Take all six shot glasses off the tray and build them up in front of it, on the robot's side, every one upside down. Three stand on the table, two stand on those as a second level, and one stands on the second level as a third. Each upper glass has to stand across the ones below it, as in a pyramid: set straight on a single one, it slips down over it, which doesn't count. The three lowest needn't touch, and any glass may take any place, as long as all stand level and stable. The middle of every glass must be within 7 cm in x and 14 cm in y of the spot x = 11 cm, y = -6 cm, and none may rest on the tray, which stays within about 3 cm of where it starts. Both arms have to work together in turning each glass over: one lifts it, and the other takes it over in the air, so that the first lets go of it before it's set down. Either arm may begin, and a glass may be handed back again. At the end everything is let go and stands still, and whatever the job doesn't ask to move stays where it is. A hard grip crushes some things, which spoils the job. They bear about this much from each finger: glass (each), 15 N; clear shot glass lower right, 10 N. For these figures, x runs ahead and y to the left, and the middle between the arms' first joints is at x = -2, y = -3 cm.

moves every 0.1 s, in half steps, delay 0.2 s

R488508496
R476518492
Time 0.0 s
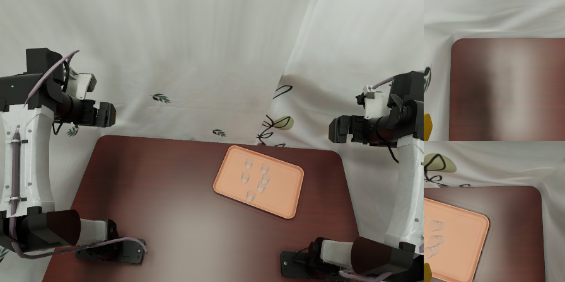C556 R595638350504587549600499494094 L419639360503587549600499495094

R457532485498502501461
R443536482500502500461
R444538479500504500482
R446540479498508501500
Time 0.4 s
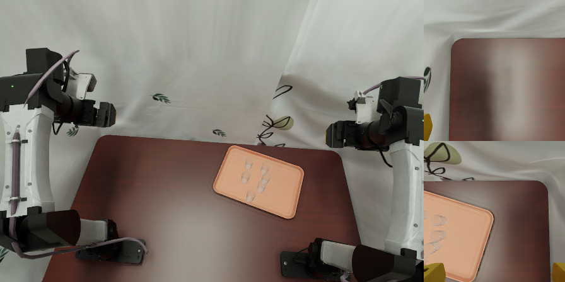C556 R588644348502588547600499497056 L419639360503587549600499495094

R444542479498510501500
R442546480498512501500
R466528487500512500500
R468528488502514499500
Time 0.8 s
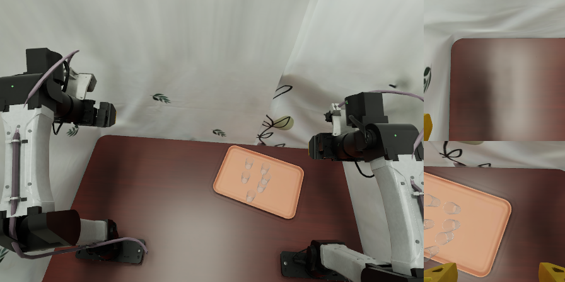C556 R578650344501589545600499499056 L419639360503587549600499495094

R457532487502512499500
R443544482500510500500
R464528489502512499500
R467528490503514501500
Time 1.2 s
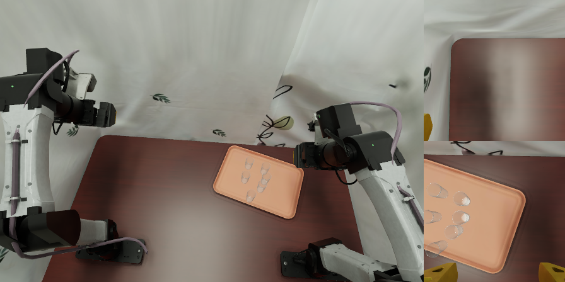C556 R570657341502590543600498499056 L419639360503587549600499495094

R458532489504512501500
R443544482500510500500
R464530489502510499500
R464532494503512501500
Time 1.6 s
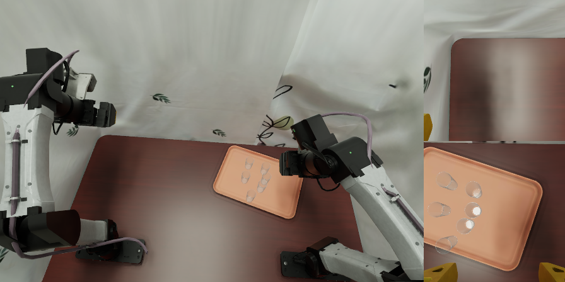C556 R561663338502591542600498499056 L419639360503587549600499495094

R454538491502512499500
R442550484499510498500
R463536492500510500500
R463534492502512499500
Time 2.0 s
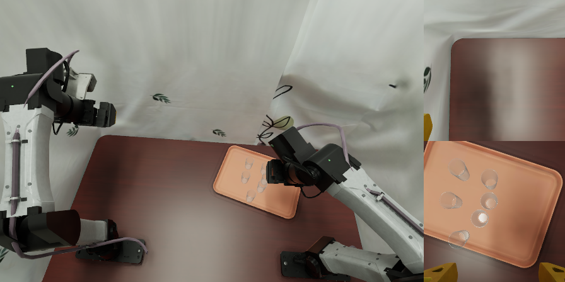C556 R551670334503591540600498499056 L419639360503587549600499495094

R454536489503510501500
R442548484500508500500
R463536492499510498500
R471534495502510499500
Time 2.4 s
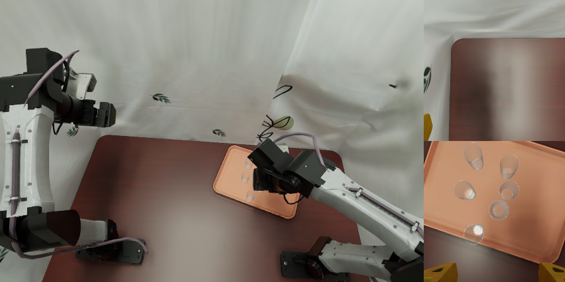C556 R544675332503592540600498498056 L419639360503587549600499495094

R474534499504508501500
R473538497502506499500
R482530498501506497500
R490526501
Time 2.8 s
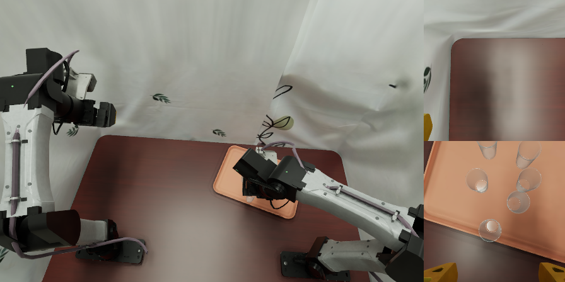C556 R538681330503592539600499496056 L419639360503587549600499495094

R497526503
R499526504
R501524504
R499520504
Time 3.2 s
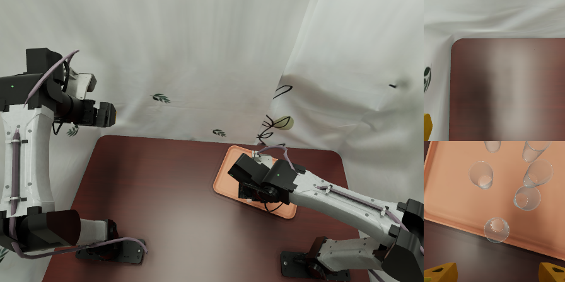C556 R536685330503592538600499494056 L419639360503587549600499495094

R502520506
R500520506
R502518506
R504512505
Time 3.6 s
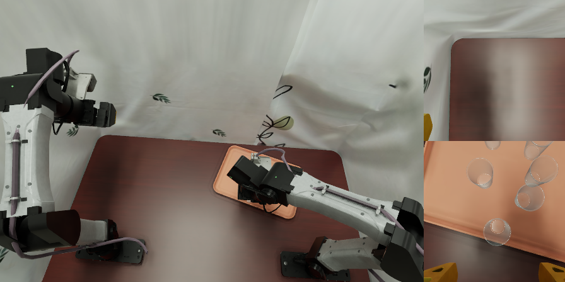C556 R536688330503592538600499494056 L419639360503587549600499495094

R504508505
R502506506
R502504506
R502504506
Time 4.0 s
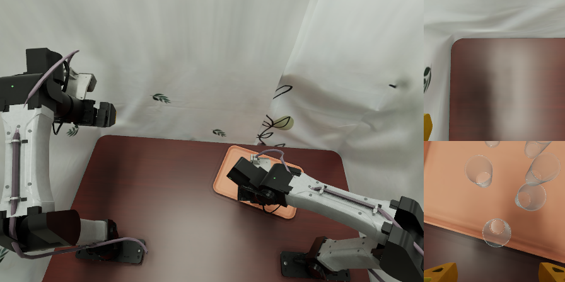C556 R536689330503592538600499494056 L419639360503587549600499495094

R502504506
R501504504
R503504501
hold
hold
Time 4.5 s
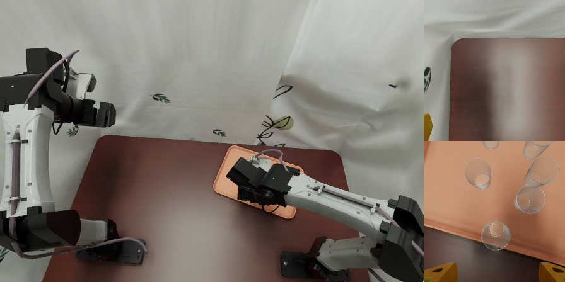C556 R537690331505592539600498493056 L419639360503587549600499495094

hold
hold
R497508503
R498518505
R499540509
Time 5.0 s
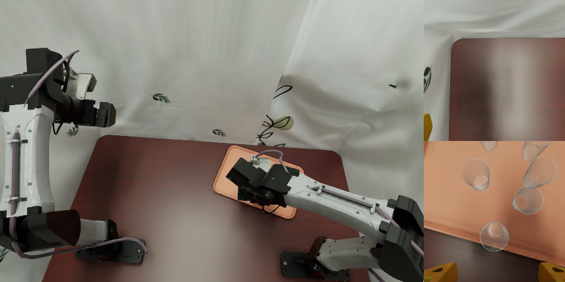C556 R537690331505592540600498493056 L419639360503587549600499495094

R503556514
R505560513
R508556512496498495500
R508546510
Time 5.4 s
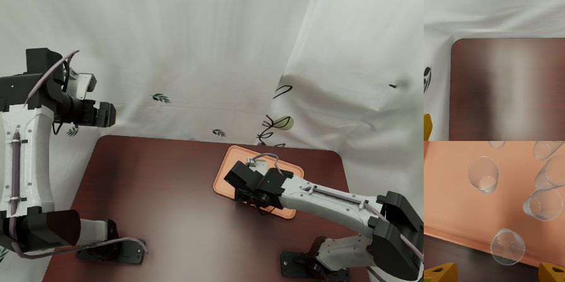C556 R535697333503591541600499493056 L419639360503587549600499495094

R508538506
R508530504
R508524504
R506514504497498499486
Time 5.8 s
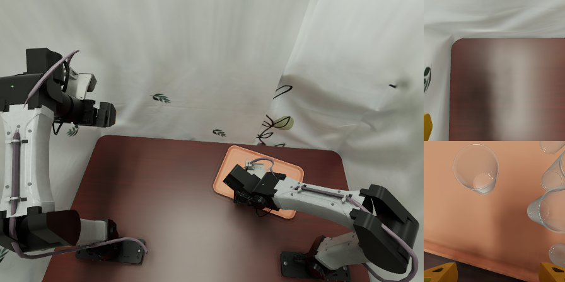C556 R535704334504591540600498493056 L419639360503587549600499495094

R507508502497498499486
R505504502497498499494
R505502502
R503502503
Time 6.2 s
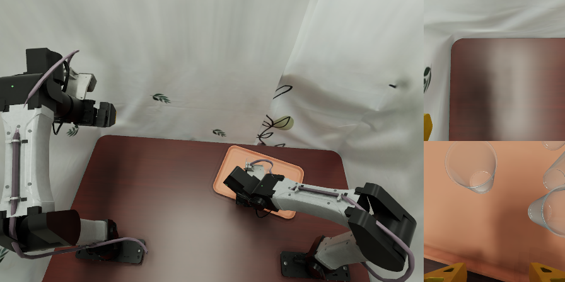C556 R535707334505591540600498494042 L419639360503587549600499495094

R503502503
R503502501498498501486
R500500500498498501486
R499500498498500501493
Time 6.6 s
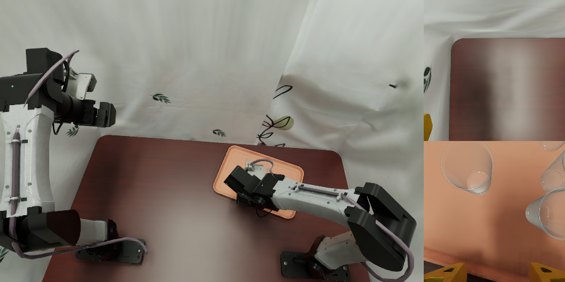C556 R536707334505591540600497494039 L419639360503587549600499495094

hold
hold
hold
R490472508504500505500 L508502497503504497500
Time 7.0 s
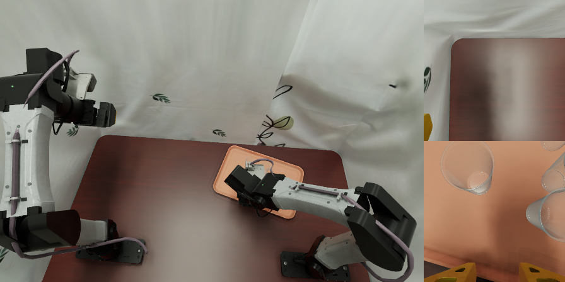C556 R536707334505592540600497494029 L419639360503587549600499495094

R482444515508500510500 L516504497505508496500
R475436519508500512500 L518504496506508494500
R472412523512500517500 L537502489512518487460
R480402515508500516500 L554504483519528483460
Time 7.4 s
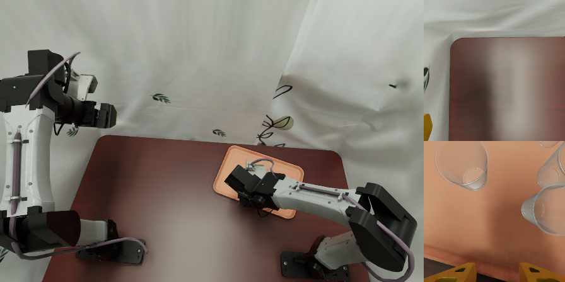C556 R536705334505592539600497494029 L419640360504587549600499494094

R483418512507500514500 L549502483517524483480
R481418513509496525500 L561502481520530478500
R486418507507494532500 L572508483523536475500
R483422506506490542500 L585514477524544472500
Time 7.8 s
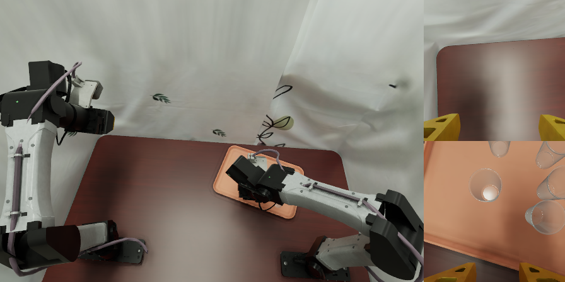C556 R534695335501591541600502494029 L424642359513583555599495485053

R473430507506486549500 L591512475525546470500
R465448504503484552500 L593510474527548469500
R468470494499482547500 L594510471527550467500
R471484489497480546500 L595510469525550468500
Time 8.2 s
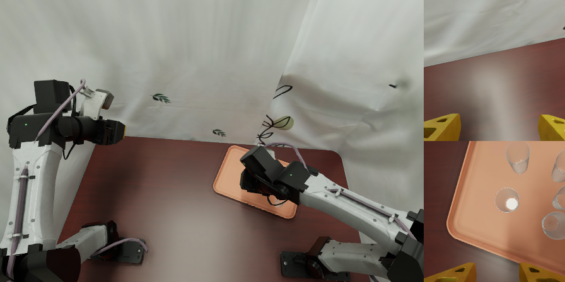C556 R533684338480587545597524496029 L433646356532573561593488466053

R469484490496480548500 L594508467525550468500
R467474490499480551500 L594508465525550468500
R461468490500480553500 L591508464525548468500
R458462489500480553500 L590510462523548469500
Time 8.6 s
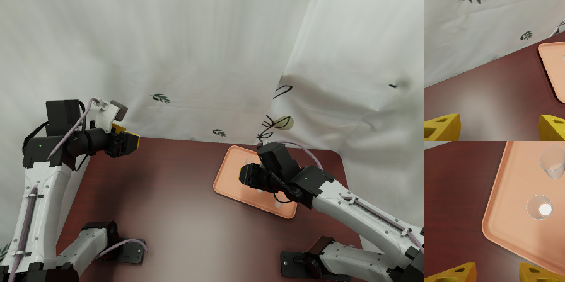C556 R529681340457578545588548501029 L446650354554558561581483444053

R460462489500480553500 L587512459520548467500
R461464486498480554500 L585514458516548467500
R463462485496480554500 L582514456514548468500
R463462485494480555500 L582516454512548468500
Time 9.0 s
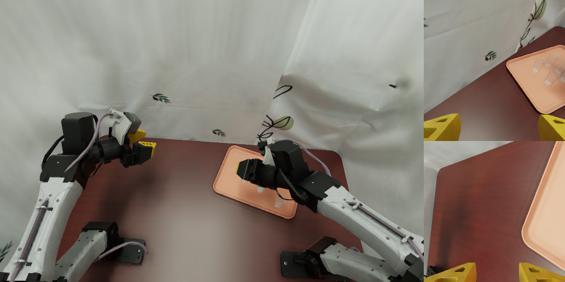C556 R524676342434561544571570509029 L458652352574539555564487424053

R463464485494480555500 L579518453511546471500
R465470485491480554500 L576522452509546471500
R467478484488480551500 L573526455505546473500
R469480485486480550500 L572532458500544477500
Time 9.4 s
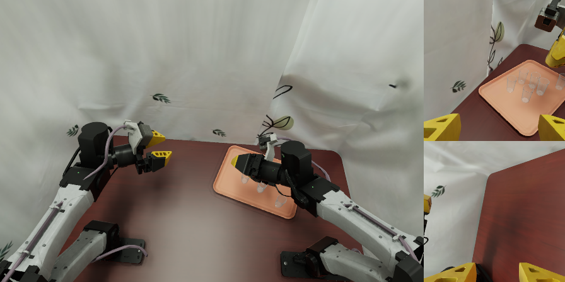C556 R518668344416535542546587519029 L471654348589518541542496409053

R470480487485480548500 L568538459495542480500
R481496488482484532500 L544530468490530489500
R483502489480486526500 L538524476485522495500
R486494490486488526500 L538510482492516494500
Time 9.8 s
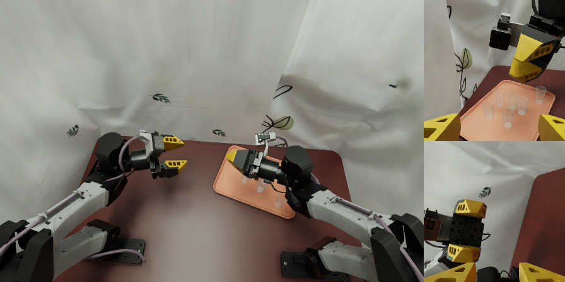C556 R513662345407507535516596523029 L484658343598502520520503402053

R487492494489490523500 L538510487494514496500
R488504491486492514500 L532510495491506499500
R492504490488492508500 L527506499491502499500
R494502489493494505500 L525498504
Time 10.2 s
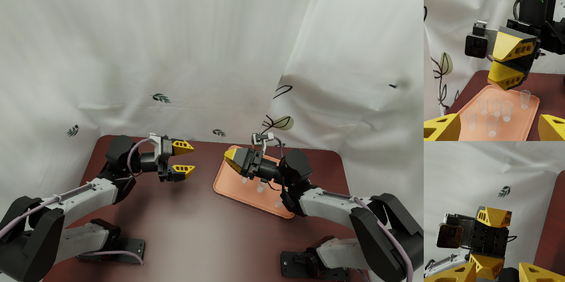C556 R511660345406496533503598521029 L490660341599500511511501401053

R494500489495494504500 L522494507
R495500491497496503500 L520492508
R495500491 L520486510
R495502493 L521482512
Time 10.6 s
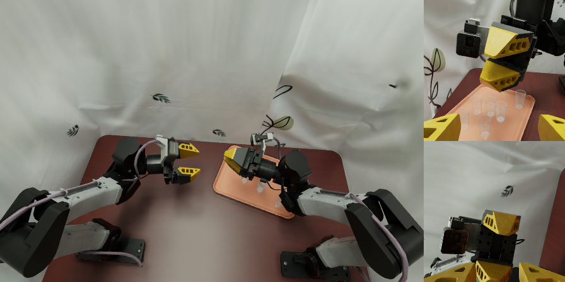C556 R511660345406494532501598519029 L493661340599501510510499401053

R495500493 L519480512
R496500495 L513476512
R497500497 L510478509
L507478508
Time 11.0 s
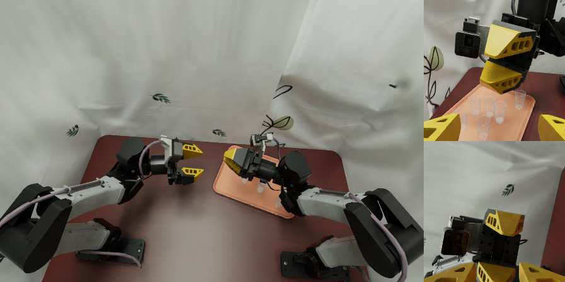C556 R511660345405494532500598518029 L495662340599501511511498401053

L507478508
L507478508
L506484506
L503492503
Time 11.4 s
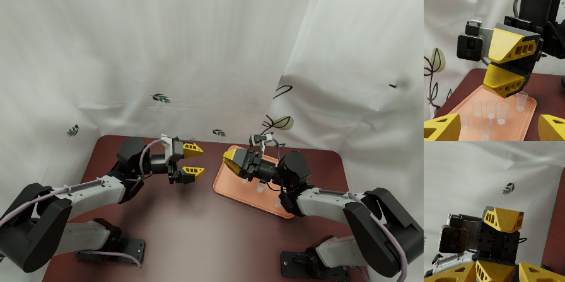C556 R510660345405494531500598518029 L495660341599500511511499401053

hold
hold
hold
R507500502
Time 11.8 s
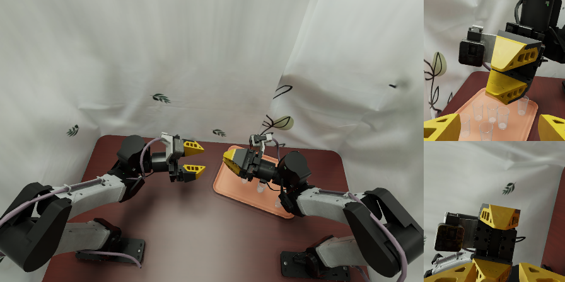C556 R510660345405494531500598518029 L496659342599500512512499401053

R515500501
R533500503500500494527
R548500504502500487527
R556498497508500474513
R555498487517496464500
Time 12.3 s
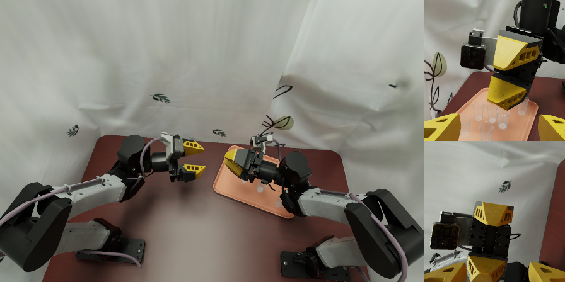C556 R513663345405498531503599514048 L496659342599500512512499401053

R550492485528494460500
R545478490540492458500
R544476493544492455500
R545478495545492454500
